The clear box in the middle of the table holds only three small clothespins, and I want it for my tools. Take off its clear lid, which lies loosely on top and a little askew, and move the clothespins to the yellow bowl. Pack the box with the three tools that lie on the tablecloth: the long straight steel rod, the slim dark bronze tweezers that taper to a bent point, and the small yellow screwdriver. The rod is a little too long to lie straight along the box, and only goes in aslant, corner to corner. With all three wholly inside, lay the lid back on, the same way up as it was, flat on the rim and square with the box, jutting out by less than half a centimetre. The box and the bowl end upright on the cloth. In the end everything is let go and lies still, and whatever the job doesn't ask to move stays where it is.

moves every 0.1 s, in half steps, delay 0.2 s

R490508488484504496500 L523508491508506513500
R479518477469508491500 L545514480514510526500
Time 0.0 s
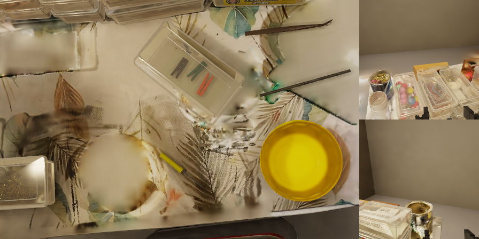C580 R561663329465528589593501537064e565653211 L405660311516557581598499481065e415651214

R476518472465508487494 L561524472516512527492
R480520473465508487494e542490514 L556524474516510527492e578512410
R476518472466508485493e554486532 L557524472516510527491e549494384
R484518471466508483500 L549524469518510529495
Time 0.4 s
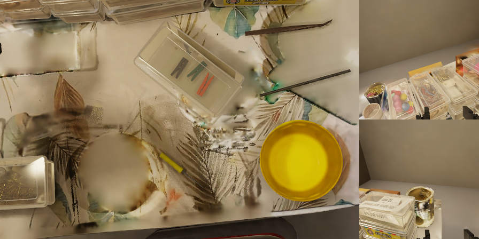C580 R557667324471548583595507530061e566653213 L415663308513550585594520474060e427654205

R479514475466508485495 L543528468518508529493
R475514476465506487500 L545526470516508529495e540464403
R473510476465506487495e519474608 L545526470516508529493
R475510474465506487500e511466609 L543530470516508531495
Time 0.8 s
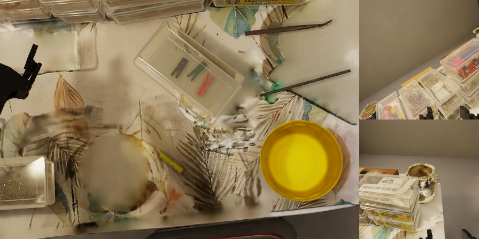C580 R552672318481570568598506521055e573651225 L428667304512540591584545469051e436651183

R477508477465506487495 L545530470516508529493e472456429
R475510474465508489500 L547530470516510529500e437460445
R471508474467508489495 L549534469516512533494
R472508472469508490500e481458574 L549532471516510531500
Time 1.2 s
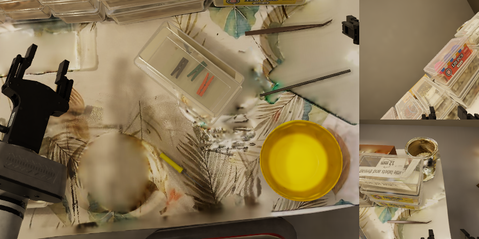C580 R547675311490587548599503513050e573645246 L439671299511530595569566471043e436643169

R461508464475508494493e492462555 L550528473518512531493
R459508460478510497494 L552526475518514533495
R456508455480512499492 L554524477520514533493
R456506455480510499494 L556524478520514533500
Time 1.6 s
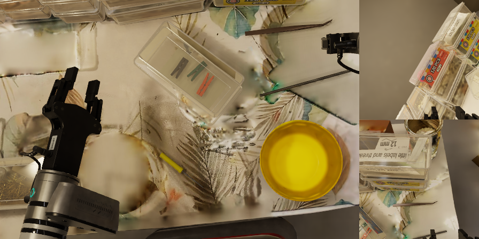C580 R540678304497596529600501505043e569638259 L449677293513521597550583475036e424640167

R454504453480510499490 L549522481516512529494
R451504450480512499492 L543516484515510522500
R454502455482510499495 L536514487513510520500
R457502460484510500493 L538516487513510522495
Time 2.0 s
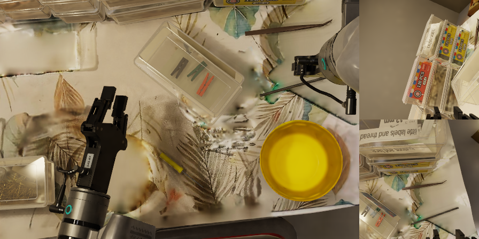C580 R530679294499599514600501494032e567632266 L460683288519513597529594482029e422642170

R461504462486508500494 L536516487513508520495
R468504469488506500500 L534514489510508516500
R477502478490504501500e496482514 L523508493508506511500
R490500488e512476516 L519508495507504511500
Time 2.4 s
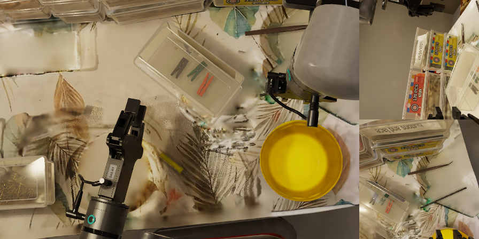C580 R523680287500600504599501487025e562629270 L466686285523508597515598488024e423645173

L519508493507504511500
R501498504 L519506495505504509500
L515506496505504507500
Re522470513 L513504496505502507500
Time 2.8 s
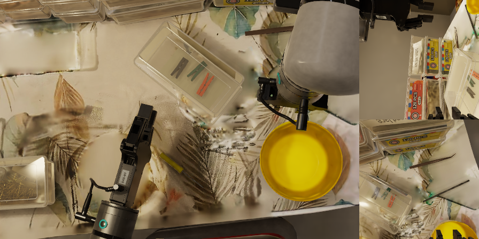C580 R520680284500600500599500485024e562626272 L471688284526505596506600493023e425646176

Re526464516 L513506496503502507500
R505496507 L515504496503504505500e498506514
R504498503 L511506495503502505500e494506515
Re511482506 L504502499
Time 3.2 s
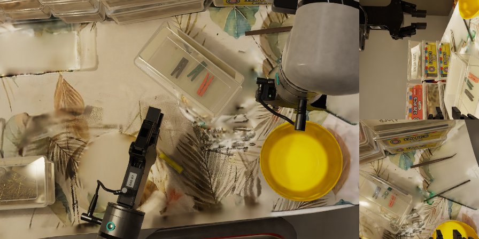C580 R520680283500600500599500486024e565622274 L473689283528504596501600496023e426647177

Re511482506
R501498504
hold
hold
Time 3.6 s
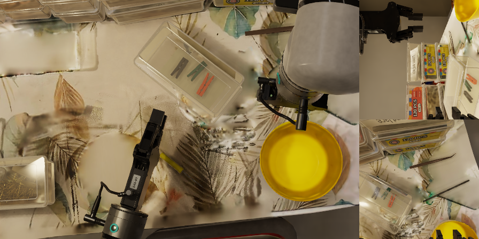C580 R520680283500600500599500485024e566620274 L474690282528503596499600497023e426648179

hold
L499520520500500500494
L499536536500500500494
L499528534
L504518529
L502520527
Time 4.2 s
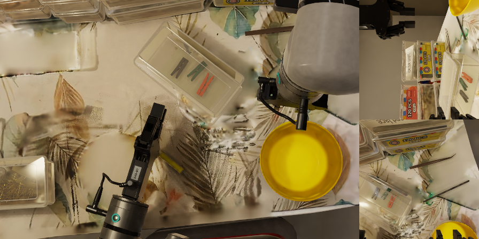C580 R520680284500600500599500485024e567619275 L474694286528504596499600497018e427650184

L500518526
L501512520e497508534
L504508517e496506528
L508504513
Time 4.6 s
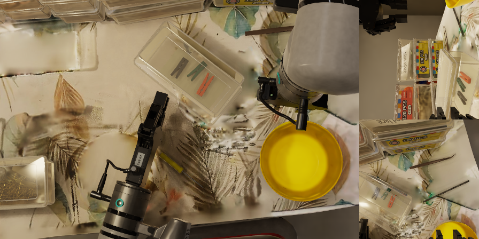C580 R520680284500600500599500485024e567619275 L474698291528503596499600497018e429653190

L508502511
L507500511
L507502511
L507502511
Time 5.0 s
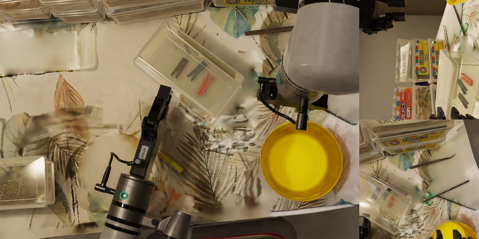C580 R520680284500600500599500485024e567619275 L476699294528503596499600497018e429654194

L505502507
L502502502500500500482e492500511
L500504500500500502482e491500509
L498502502500500502491
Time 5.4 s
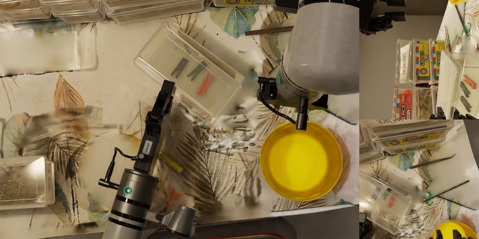C580 R520680284500600500599500485024e567619275 L477699296528503596500600497013e430654195

L496502499
hold
hold
hold
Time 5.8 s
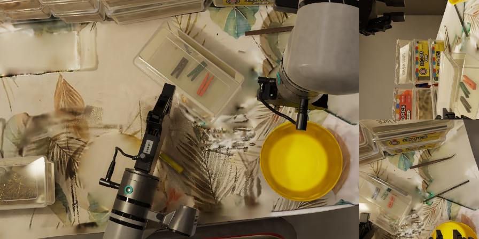C580 R520680284500600500599500485024e567619275 L477699296528503596499600497001e429654196

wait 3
L496478497
L493454493
L481446489
Re515470510 L471452488
Re517464510 L459460490498502500499
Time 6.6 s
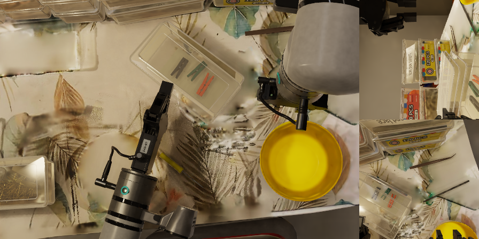C580 R520680284500600500599500485024e567619275 L476692295528502596499600498002e425652192

R501496506 L449466491
L438480493500504502499
L438486493e437474501
L430490496500504502499
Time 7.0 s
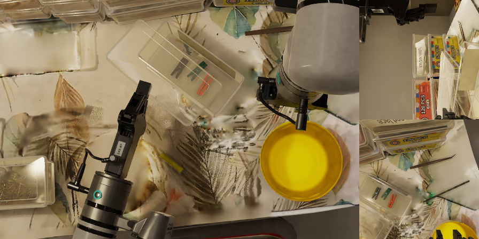C580 R520680284500600500599500486024e569615276 L468684293530503595500600497002e415648185

Re507482505 L430490496
Re509480505 L434494499502504502499
R484508512502508498500 L434492499502506502499
R465518519502514498500 L430492498
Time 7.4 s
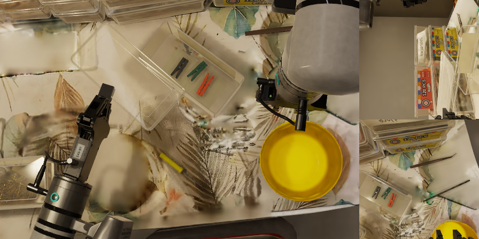C580 R520680283500600500599500486024e568614277 L455682292532503595500600496002e403642186

R453522519502514498500 L428492496502504502499e459468504
R446526523502516498500 L430492496
R438528523502518498500 L428492496501504504499
R436528523502520498500 L430490498502506502499
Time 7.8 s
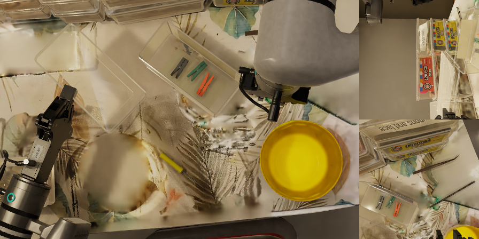C580 R514684288502600501597499475024e562613278 L441681291535503594500600497002e394636188

R436528523502518498495 L439492499502506502499
R442528522502516498495 L458494498
R451524517502514498500 L470494498
R460518512500512498500 L474496498
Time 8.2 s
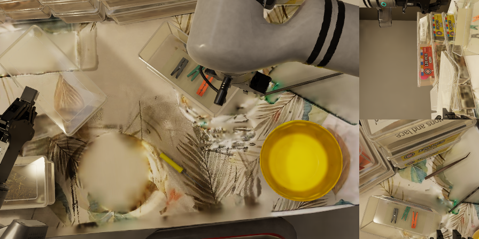C580 R502689293504600503592498462022e550614279 L428679291537503593499600497002e388630191

R475512506500506498500 L484498500
R479510505500506498500 L496498501
R481510505500506498500
R479508505502506500500
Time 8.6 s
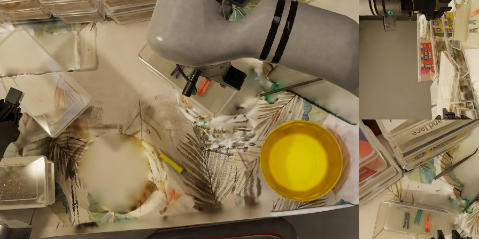C580 R495692296505600504589497454020e541614278 L423679290537503593499600497002e387629192

R483508504
R487508504500504500500
R488506502
R486506502500502500500
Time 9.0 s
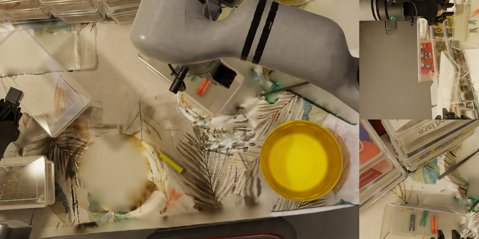C580 R492694298506600504587497451020e537614277 L423679290538503593499600497002e387629192

R486506502500504500500
R490504501
R494502499
hold
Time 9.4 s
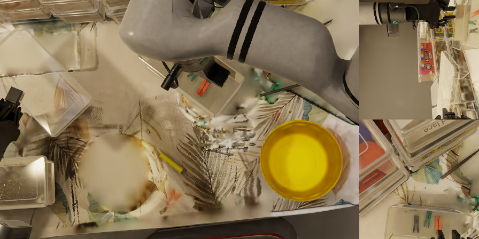C580 R490695299506600504586497449020e534614277 L424679290538503593499600497002e387629192

hold
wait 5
R500526500
R498548500
R503540494
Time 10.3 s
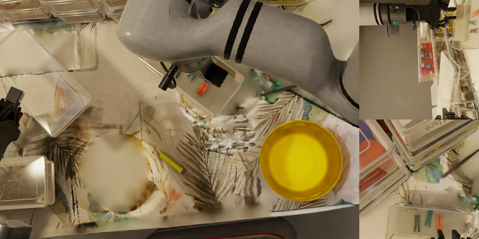C580 R489696299506600504586497449020e533614276 L424679290538503593499600497002e387629192

R501534496
R502536500
R503536496
R503528496
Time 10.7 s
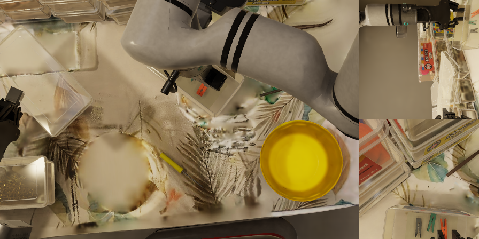C580 R489704299506600504586497449020e532617275 L424679290538503593499600497002e387629192

R502516498
R502514498e496494501
R502516498e496492501
R500512502
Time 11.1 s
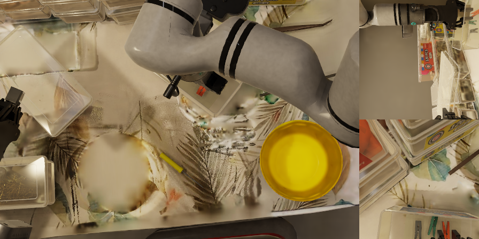C580 R489709298506600504586497449020e531619274 L424679290538503593499600497002e387629192

R501512504
R502510500
R502508498
R502508498
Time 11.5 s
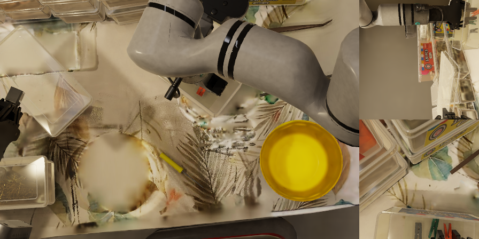C580 R489711299506600504586497448020e531619274 L424679290538503593499600497002e387629192

R502508498500500498492
R502508498500500498492
R500504500500500500483
R500502500500500500487e499490504
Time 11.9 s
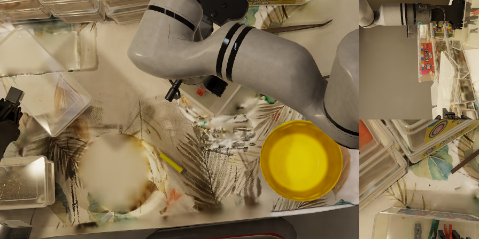C580 R489712299506600504586497448015e530619273 L424679290538503593499600497002e387629192

R502502500500500500494e499490504
R502500500500500500495
R502500500500500500495
hold
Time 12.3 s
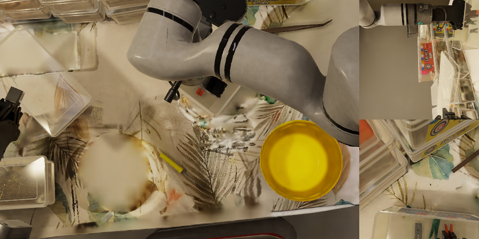C580 R489713298506600504586497449006e530618274 L424679290538503593499600497002e387629192

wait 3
R502468500
R502436500
R501418504
R503416505
R518438490
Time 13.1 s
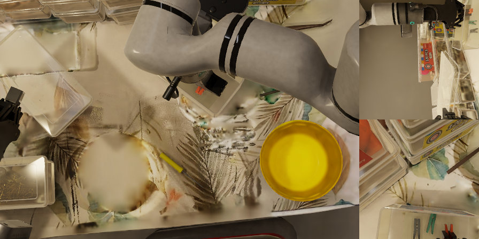C580 R489705298506600504586497449006e533615276 L424679290538503593499600497002e387629192

R532460476
R550484461
R557496456
R557502458
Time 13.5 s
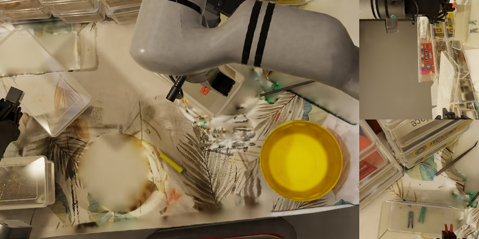C580 R493694294506600504586497449006e539611279 L424679290538503593499600497002e387629192

R554502459
R557502458
R557502454
R557502454
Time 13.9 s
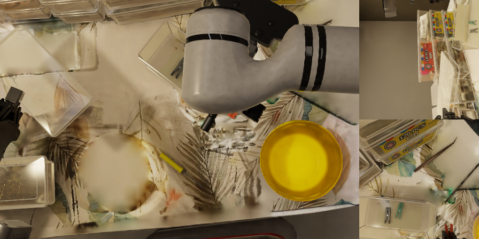C580 R504694285506600504586497449006e551614279 L424679290538503593499600497002e387629192

R557502454
R554502459
R550508463e543524480
R548514462e542528476
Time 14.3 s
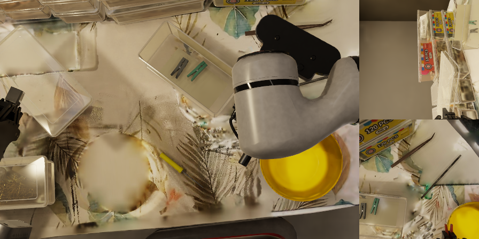C580 R515694275506600504586497449006e561616277 L424679290538503593499600497002e387629192

R528510476
R516522488
R509534495
R510536489
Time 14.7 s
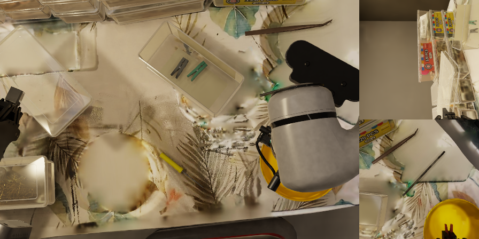C580 R522697269506600504586497449006e568620274 L424679290538503593499600497002e387629192

R503520494
R500518498
R498520502
R498520500
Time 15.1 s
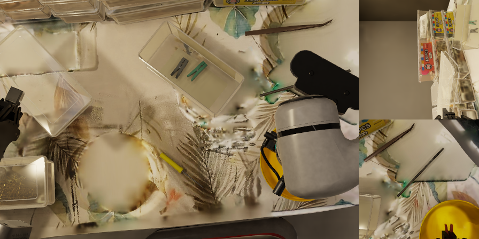C580 R524702268506600505586497449006e570623271 L424679290538503593499600497002e387629192

R498516500
R498516498
R498516498
R498516500
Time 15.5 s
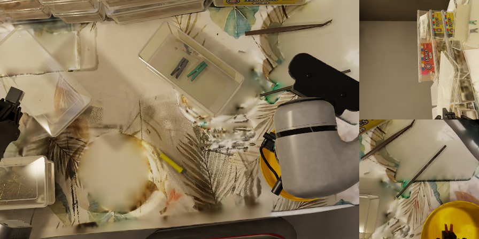C580 R524706268506600505586497449006e570624271 L424679290538503593499600497002e387629192

R498512500
R500506500500500500514
R500502500500500500512
R500500500500500500509
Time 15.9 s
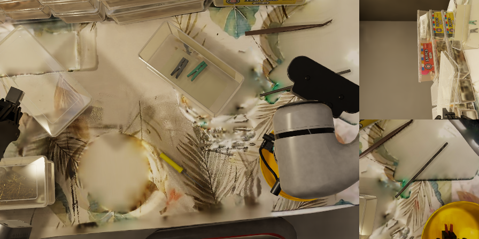C580 R524708268506600505586497449006e570625270 L424679290538503593499600497002e387629192

hold
hold
hold
hold
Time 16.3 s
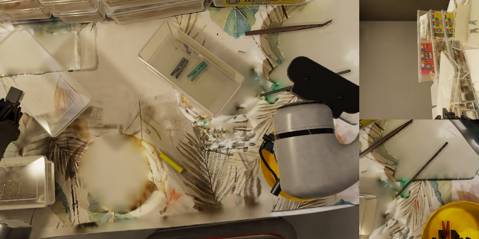C580 R523708268506600505586497449017e570625270 L424679290538503593499600497002e387629192

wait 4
R500470500
R500440500
R492434511500500500500
R487440518502502498500
R469464534504506499500
R455486548504508499500
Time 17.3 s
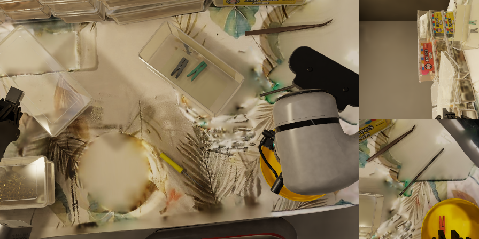C580 R522698268506600504585497448017e568621273 L424679290538503593499600497002e387629192

R463496533502506500500
R461498533502506500500e463504505
R454500542502510500500e453504505
R443500548502510500500
